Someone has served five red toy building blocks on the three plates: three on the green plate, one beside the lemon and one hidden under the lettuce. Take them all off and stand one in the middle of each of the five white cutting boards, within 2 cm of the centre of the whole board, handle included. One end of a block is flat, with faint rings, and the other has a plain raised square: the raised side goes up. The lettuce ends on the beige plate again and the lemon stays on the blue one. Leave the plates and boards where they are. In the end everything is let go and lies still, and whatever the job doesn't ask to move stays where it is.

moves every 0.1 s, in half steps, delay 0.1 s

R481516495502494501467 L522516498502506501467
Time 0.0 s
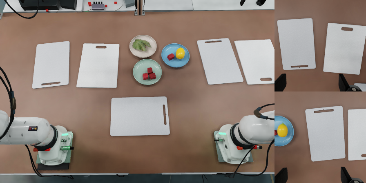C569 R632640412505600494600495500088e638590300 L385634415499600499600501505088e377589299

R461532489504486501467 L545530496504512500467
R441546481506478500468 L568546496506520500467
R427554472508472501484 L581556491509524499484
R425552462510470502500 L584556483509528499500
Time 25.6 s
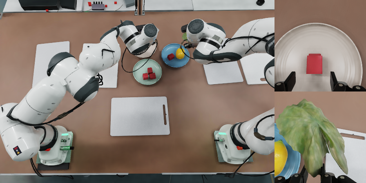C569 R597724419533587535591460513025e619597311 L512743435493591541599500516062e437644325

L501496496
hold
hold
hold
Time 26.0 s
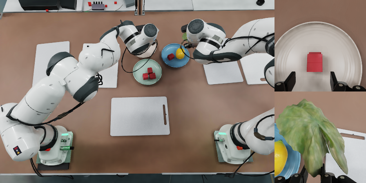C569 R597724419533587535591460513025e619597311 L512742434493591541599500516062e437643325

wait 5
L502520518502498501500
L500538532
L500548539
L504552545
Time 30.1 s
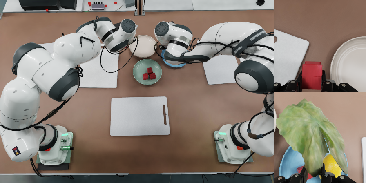C569 R557728421533587536590460514025e602609319 L477732428486591538594501533032e426616317

R407520519 L389494427503486497490
R406524521 L391498427503486497490
R406524521 L391502427503486497490
R407528524 L393508426503488497490
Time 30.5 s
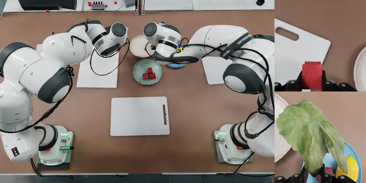C569 R544729422533587536590459514025e596615321 L463732423483591537592502539032e421610313

R407530524 L398512426503488497490
R407532524 L402520425503488497490
R407534524 L405524424501488496490
R410542523 L409530426502488494490
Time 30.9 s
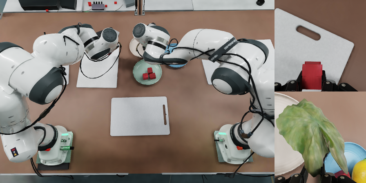C569 R531732423534587536590459514025e589624324 L449735417480591537590502544032e418606310

R411548523 L411534427502488494490
R424564524 L414536430502488494490
R436576522 L418538429502488494490
R457576522 L442524439500492494490
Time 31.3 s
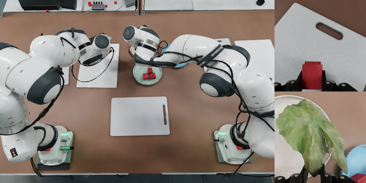C569 R519738423534587536590459514025e583636326 L437741412477590536587502549032e416604309

R475568520 L466512450500494494490
R488548519 L486500460502498494490
R494528515 L494494466502498494490
R497514514 L495492468502498494490
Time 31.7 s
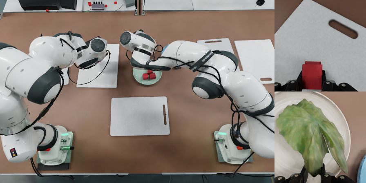C569 R516747424534587536590459514025e579646328 L432744409476591535586502552032e416604309

R499506513 L493494467502498494490
R499504513 L491494469
R500506511 L490498470
R500508511 L490500477
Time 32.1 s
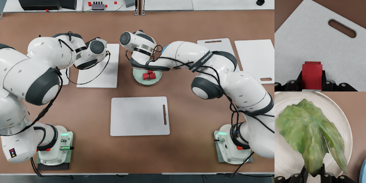C569 R515748425534587536590459514025e579648328 L432743407478590537585500552032e415603308

R503510510 L492502488
R503508510 L496502499
R503508510 L500502504
R501506509499500502517 L502502507
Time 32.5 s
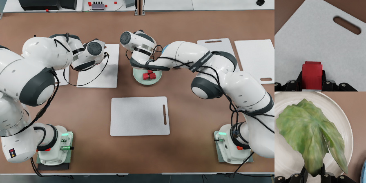C569 R515749425534587535590460513025e579648328 L431743404479591535585499552032e413601307

R502504507499500502517 L502502507
R500504506500500500517 L502502507
R500502504500500500511 L502502507
R499474502 L502502507
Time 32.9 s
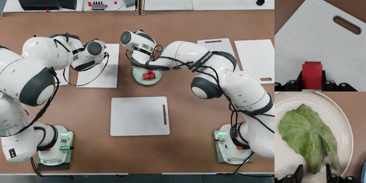C569 R515749426534587535591460513042e579649329 L431743404479591535585499552032e413601307

R501446498 L502502507
R506432479488500504500 L502502507
R512428458476502506500 L502502507
R520440437462504509500 L502504507
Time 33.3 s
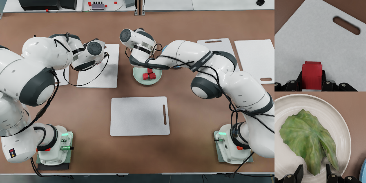C569 R514745426533588534592462512042e580648329 L431743404479591536585499552032e413601307

R526456422453504512500 L500504504
R529472415450504513521 L499506504
R530484413450504513521 L499506502
R529488408450504513520 L499504502
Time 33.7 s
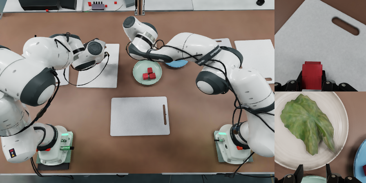C569 R516740418528595513595471514048e584643331 L431743405479591536585499552032e414602307

R528488406450504513508
R526486405450504513500
R526482405450504513500
R526480407451504515500
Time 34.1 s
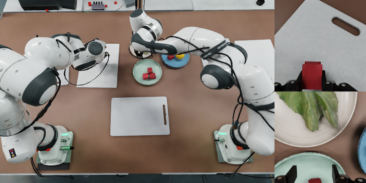C569 R519740407520597487597482515063e588642335 L431744405478591536585500552032e414602307

R527480408451504515500
R526482411454504514500
R526484418459504512500
R521488429466502510500
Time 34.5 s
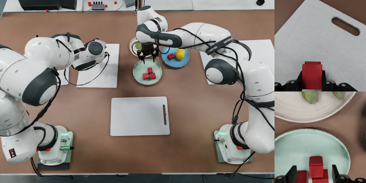C569 R521739396511592463599494514063e593642339 L431744405478591536585500552032e414602307

R517490446478500507500
R513498456486498503500
R510504463491496501500
R509508465493496502500
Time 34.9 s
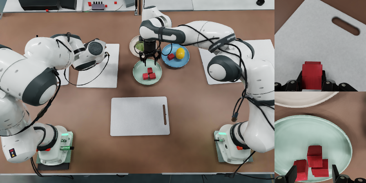C569 R522739391507588453599499512063e596641341 L431744405478591536585500552032e414602307

R509512467493496502500
R510514469495496502500
R508514473
R507514477
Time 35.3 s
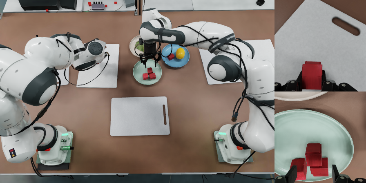C569 R523741389507587451599499512063e596641341 L431744405478591536585500552032e414602307

R504510480
R503504482
R502500484
R502498484
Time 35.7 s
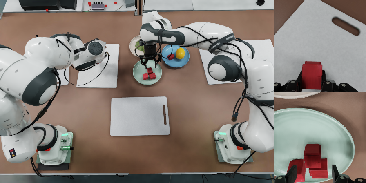C569 R523743388507587450599499512063e596641341 L431744405478591536585500552032e414602307

R503498486
R503498486
R506498485
R510498485
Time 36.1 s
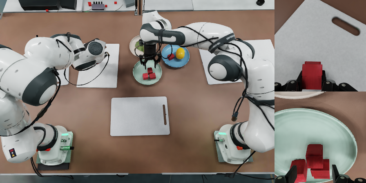C569 R522743388506587451599501512063e597641341 L431744405478591536585500552032e414602307

R512498485
R511498489
R507498494
R503500497
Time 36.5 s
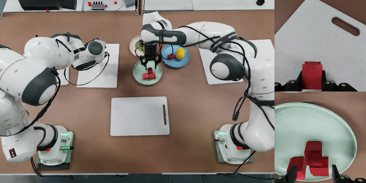C569 R523742386506587450599501513063e598639341 L431743405478591536585500552032e414602307

R501502503
R500504504
R500504504
R500504504
